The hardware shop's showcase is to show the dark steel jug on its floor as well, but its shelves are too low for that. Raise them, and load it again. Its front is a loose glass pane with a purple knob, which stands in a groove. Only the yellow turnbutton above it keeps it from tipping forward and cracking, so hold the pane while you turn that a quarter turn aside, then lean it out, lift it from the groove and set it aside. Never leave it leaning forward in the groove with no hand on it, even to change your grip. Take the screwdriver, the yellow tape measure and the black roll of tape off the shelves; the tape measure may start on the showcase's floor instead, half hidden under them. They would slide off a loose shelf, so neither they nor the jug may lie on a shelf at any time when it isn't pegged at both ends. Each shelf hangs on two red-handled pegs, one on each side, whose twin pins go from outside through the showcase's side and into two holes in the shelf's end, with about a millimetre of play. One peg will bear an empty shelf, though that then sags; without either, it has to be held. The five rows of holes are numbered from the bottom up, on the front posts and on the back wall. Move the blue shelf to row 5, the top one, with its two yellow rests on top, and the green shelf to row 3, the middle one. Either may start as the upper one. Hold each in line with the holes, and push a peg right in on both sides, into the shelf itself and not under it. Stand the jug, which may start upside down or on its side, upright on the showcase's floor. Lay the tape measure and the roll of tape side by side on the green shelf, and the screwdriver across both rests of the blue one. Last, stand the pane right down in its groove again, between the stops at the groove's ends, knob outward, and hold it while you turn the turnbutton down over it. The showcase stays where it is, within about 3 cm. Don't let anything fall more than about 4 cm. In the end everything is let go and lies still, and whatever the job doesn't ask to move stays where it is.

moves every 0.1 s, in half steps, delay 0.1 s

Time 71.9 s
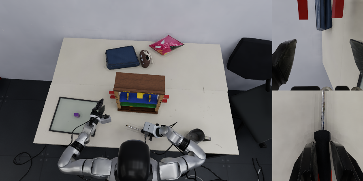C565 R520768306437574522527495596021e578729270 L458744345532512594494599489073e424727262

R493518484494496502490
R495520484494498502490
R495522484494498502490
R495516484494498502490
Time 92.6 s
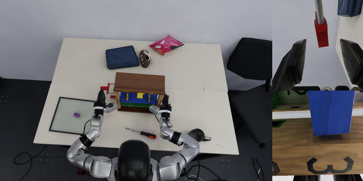C565 R550740352509498600499400498016e572729281 L459725353507501600497600499046e430734272

L509496474504504500490
L518508453500510500490
L535512440502518502494
L549510441504526502500
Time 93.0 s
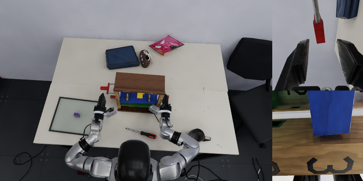C565 R550740352509498600499400498016e572729281 L461726347511501599498600500037e429734268

L546508454504522502500
L557514469502528500500
L569520482502532500500
L563530487496530500500
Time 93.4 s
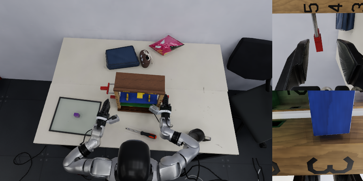C565 R550740352509498600499400498016e572729281 L469727340525497597498600504037e428734263

L566536491494530500500
L572538490496532500500
L564536491496528500500
L564540489494530502500
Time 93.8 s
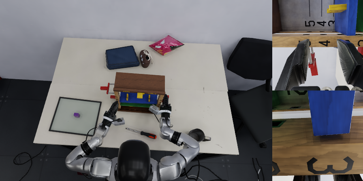C565 R550740352509498600499400498016e572729281 L481730339542497591499600504037e430736266

L564536489496530502500
L564536491496530500500
L552534495494524500500
L542528500494520500500
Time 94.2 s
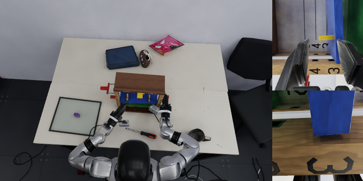C565 R550740352509498600499400498016e572729281 L492734339556497583499600505037e432738270

L534524500496516500500
L526522501494514500500
L522520499494510500500
L518516499496508498500
